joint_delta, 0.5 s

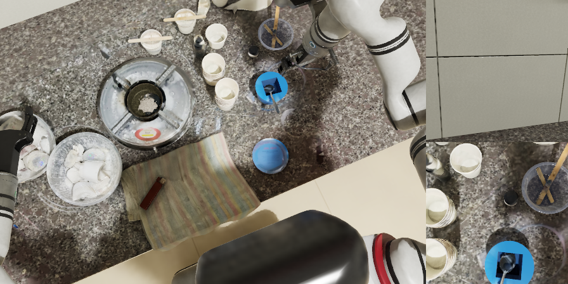R joints 53 94 -75 -79 -141 -118 200, 406 -256 160, 15 5 -99, 1 -100 -5, 44. L joints -11 -119 48 86 111 57 -120, 515 330 198, 93 -26 -27, -26 -97 3, 63. Camera 128 54 954, 23 -10 -97, -39 -92 0

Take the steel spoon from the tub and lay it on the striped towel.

R739494447995497525450494
